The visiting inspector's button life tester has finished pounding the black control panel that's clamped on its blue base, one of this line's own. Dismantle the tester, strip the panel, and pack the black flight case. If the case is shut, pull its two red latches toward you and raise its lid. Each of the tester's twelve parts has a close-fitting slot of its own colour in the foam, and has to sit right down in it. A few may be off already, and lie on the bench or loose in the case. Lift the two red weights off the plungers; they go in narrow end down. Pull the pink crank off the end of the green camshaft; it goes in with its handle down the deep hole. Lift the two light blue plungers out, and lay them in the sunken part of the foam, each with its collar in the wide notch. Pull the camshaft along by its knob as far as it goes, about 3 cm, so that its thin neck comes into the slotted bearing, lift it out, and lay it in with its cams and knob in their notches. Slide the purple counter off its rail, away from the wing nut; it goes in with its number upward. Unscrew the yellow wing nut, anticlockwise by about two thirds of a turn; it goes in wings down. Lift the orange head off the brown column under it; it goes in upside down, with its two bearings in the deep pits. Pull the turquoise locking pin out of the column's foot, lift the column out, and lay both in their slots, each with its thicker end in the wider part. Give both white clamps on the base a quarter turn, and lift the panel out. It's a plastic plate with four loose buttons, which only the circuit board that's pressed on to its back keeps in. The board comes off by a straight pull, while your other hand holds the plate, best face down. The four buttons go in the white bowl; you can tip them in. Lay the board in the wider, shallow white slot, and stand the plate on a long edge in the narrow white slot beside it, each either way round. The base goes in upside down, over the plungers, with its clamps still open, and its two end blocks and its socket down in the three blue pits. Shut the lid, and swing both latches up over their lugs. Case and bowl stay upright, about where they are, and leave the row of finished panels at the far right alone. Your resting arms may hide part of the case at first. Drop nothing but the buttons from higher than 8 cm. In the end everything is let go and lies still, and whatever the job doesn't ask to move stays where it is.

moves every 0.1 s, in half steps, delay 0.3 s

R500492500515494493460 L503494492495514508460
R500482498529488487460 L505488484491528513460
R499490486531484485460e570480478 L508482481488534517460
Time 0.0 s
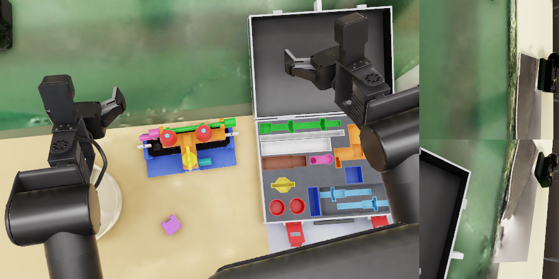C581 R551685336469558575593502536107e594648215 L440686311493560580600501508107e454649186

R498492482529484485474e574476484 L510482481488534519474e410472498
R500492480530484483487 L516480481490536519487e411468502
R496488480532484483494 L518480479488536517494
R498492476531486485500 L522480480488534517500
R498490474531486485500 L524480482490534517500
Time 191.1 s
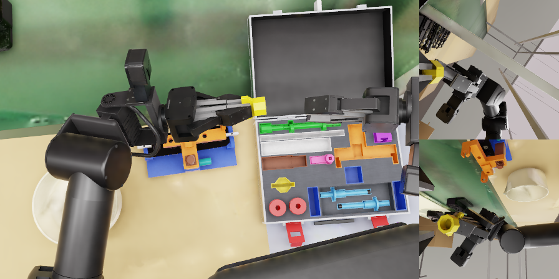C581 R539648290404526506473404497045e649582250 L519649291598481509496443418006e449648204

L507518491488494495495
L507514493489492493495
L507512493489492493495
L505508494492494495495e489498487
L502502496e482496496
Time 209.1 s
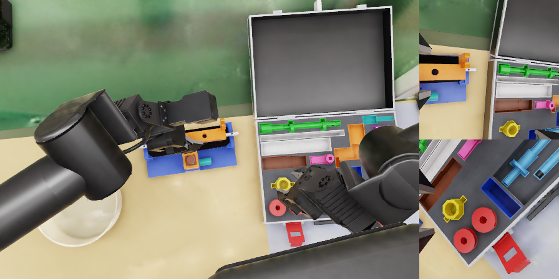C581 R542693261481597515435499424039e620599281 L494687287548587506514499401041e413620226

hold
L512522501
L524544502
L534556499
L536556499
L528542498
L520528498
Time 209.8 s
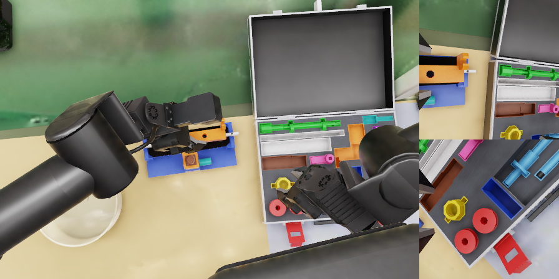C581 R542693261481597515435499424039e620599281 L497694288548588506514499401041e416622227

L510512501
L506504501
L502500500502500500460
L502498500502500500460
L504498498500500500472
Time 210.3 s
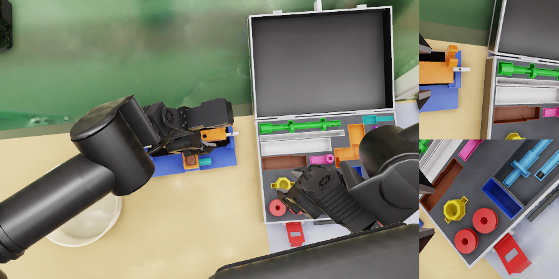C581 R542693261481597515435499424039e620599281 L501701288548588506514499401041e420626228

L502498500500500500477
L502498500500500500477
L502498500500500500477
L502476500
L500456500
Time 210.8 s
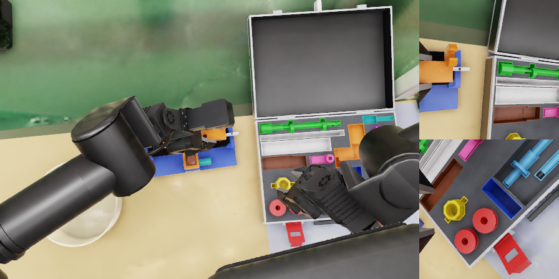C581 R542693261481597515435499424039e620599281 L501701288548588506514499401024e420625228

L502442502
L499442506
L500464504
L498486504
hold
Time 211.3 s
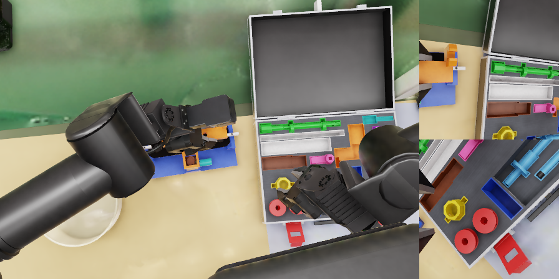C581 R542693262481597515435499424039e620599281 L501692288548588506514499401024e419624229

hold
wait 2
R500490500492512503500 L500492500514508503490
R500480502481524506500 L502488502528516504490
R497470508477530508500 L504486498532520505490
R497466512477530506500 L500488496532520507490
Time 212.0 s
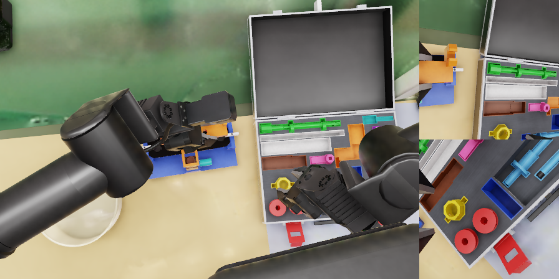C581 R542692261482597513432497426039e621598281 L501689289547588509513503401024e417622228

R495464516477530506500 L502486498532520507490
R494462520479530506500 L504484496532520507490
R494458524479530506500 L506482499532520507490
R494456524477530508500 L506484497532520507490
R492454525479530508500 L506484499532520505490
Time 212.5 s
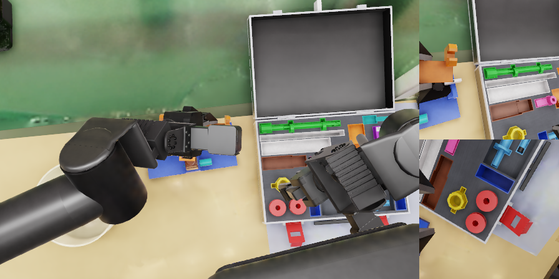C581 R541683263477597495415478453039e628592277 L502685289545585528492536407024e412618225

R494452528479530506500 L508482497532520505490
R492450527479530506500 L508482499532520507490
R491450531479530506500 L510482497532520507490
R491450531479530506500 L510482499532520507490
R491450531479530506500 L510482497530520505490
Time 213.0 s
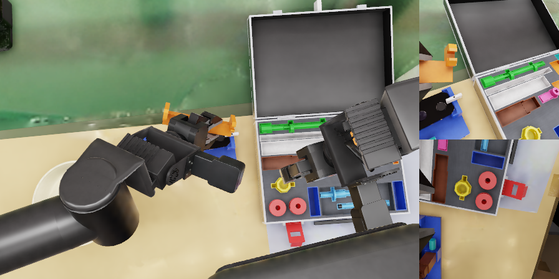C581 R539672267470594483408466480039e633588273 L504680290547577543475558422024e409615223

R489448531477530506500 L510480499532520505490
R489448533477530506500 L510480499532520507490
R491450533479530506500e514498483 L512482497532520507490
R491452531480530504500e514500483 L512480497532520505490e495500488
R490454527477530506500 L510482497530518505490
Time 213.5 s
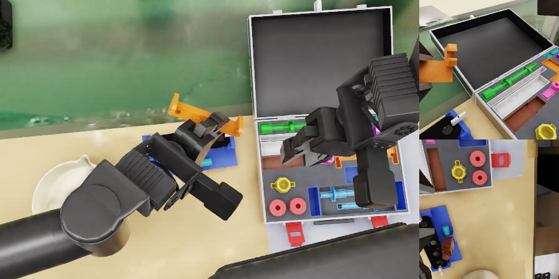C581 R537658273458587472409461513039e637584270 L507675290552565555460575448024e406613221

R490454527477530506500 L510484499530518505490
R489456529478532504500 L512486497532520507490
R487456529480530504500 L510484499532518507490
R488458527477528506500 L510484499532518507490
R486460525477530506500 L512484499532520507490
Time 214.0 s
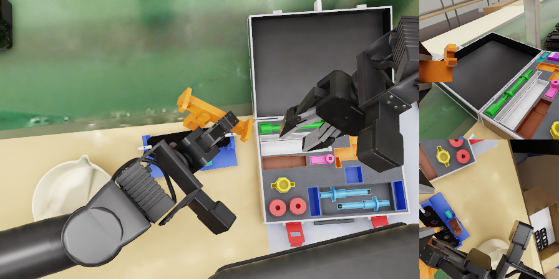C581 R533644280445577467421464549039e640582266 L511668290561549563448584484024e405612220

R486466525479532506500 L512484501532520507490
R486466521479530506500 L510484501532518505490
R486470519477528506500 L510484499532520505490
R484474519477528506500 L512486499532520507490
R482480517477530506500 L512486501532518507490
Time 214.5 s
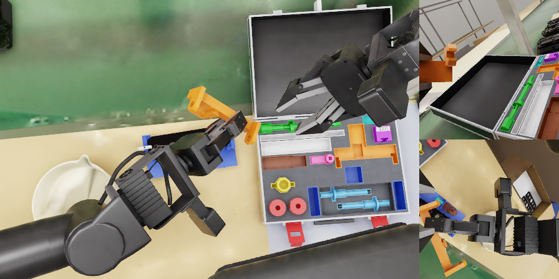C581 R530635285433567468437472573039e642581265 L514663290569535564444582516024e405611220

R483482513478530504500 L512486499532520507490
R485488509478530504500 L512486499532520507490
R483492507477528506500 L512486501532520505490
R484500505477528506500 L512486501532520505490
R484506501478530504500 L510488501532518507490
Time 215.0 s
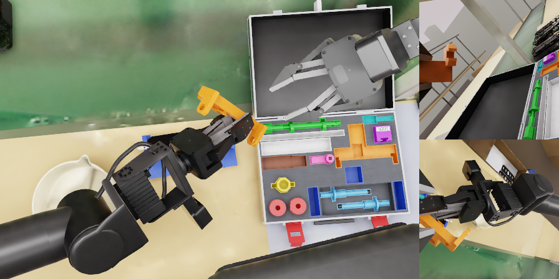C581 R525629289422557474461488591039e643580263 L517659290578521559445569548024e405610221

R492506497486516503500 L510488501532518507490e506508505
R498506496 L510490499532520505490e508510505
R500504500 L508492501532520505490
R500504500 L508494499532520505490
R500504500 L508492501534520505490
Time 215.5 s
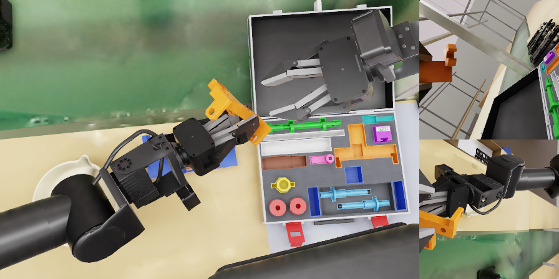C581 R522629289416550481478500598039e643580262 L519655289587510548454547575024e406611224

R500504500 L508492501534518507490
L506494503532518507490
L504494502532520505490
L504496502534520505490
L504498500534520505490
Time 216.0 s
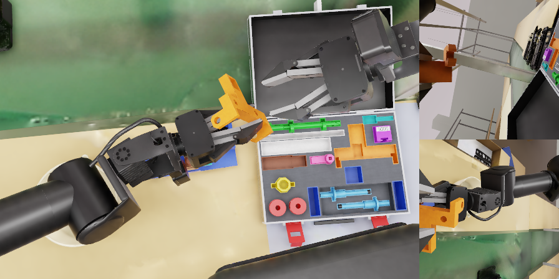C581 R522629289416550481478500598039e643580262 L521654288595502532468517593024e409612227

L502498502518510504490
L502500504
hold
hold
hold
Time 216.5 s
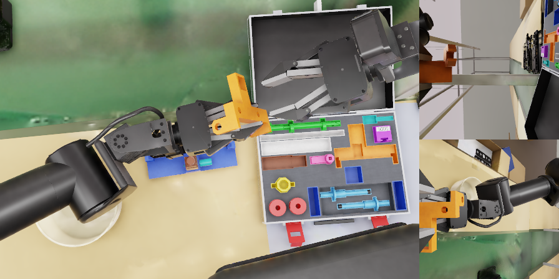C581 R522629289416551481478500598039e643581262 L521653289597500522478500597024e411613230

R484512495
R471522491500500504500
R477518490
R482516494
R480512496
R480510494
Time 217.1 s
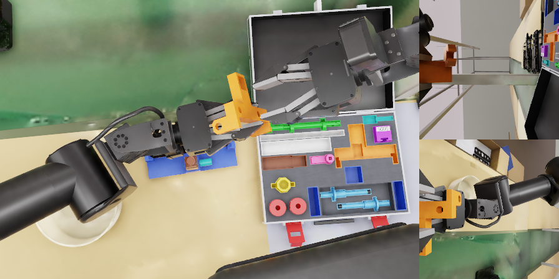C581 R519632288415549481478500598039e641582265 L521653289597500522478500597024e411613230

R484510495
R486508497
R488508497
R488508497
R488508497
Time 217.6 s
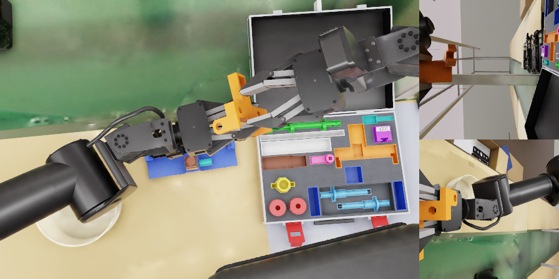C581 R514635287415549481478500598039e638584268 L522653289597500522478500597024e411613230

R490506497
R496502500
hold
R500500500500500500461
R500500500500500500461
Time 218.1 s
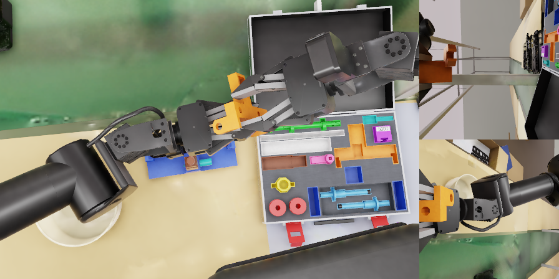C581 R512636286415549481478500597039e637585270 L522653289597500522478500597024e411613230

R500500500500500500473
R500500500500500500477
R500500500500500500477
R500500500500500500477
hold
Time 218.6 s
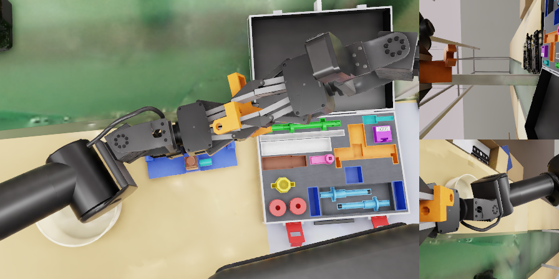C581 R512636286415549481478500597024e637585270 L522653289597500522478500597024e411613230

hold
hold
hold
L500500500500500500514
L500500500500500500508
L500500500500500500506
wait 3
L470500493
L441500487
L423504485
L449504489
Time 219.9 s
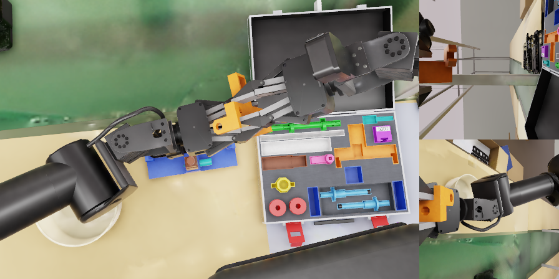C581 R512636286415549481478500597024e637585270 L520653288598499522478500598031e410612229

R522502502503502486490 L451506490499504508500
R544504504504504472490 L439506483501508512500
R534492505506502480490 L446504493501502510500
R538502503505502484490 L462512495501506516469
R556522499504502476490 L469520487502512524469
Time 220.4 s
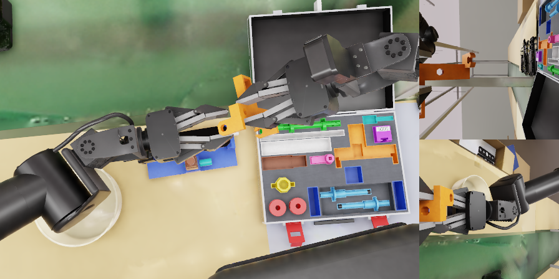C581 R517638286421558482480502598024e638583269 L505653285598504519481499598031e404607223

R552522499504502478490 L468516493502510522481
R549524496504502482490 L472520494502510520500
R555534495504504480490 L471530489502510522500
R559538493504504478490 L469532489502510522500
R557540493504502480490 L469536489502510522500
